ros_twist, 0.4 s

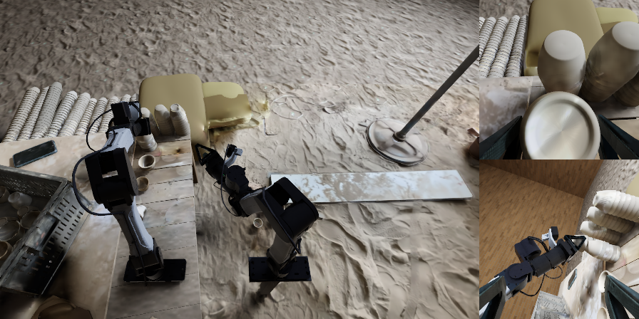R 345 54 712, 76 63 12, 28 -17 -94, 88. L 543 336 633, 76 8 -65, 11 -99 1, 63. Camera -187 -48 1427, 57 -3 -82, -2 -100 2

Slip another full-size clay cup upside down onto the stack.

right_twist: {linear: {x: 0.000, y: 0.000, z: 0.000}, angular: {x: 0.00, y: 0.00, z: 0.00}}
right_gripper: {position: 0.088}
left_twist: {linear: {x: -0.006, y: -0.002, z: -0.067}, angular: {x: -0.01, y: 0.03, z: -0.01}}
left_gripper: {position: 0.061}
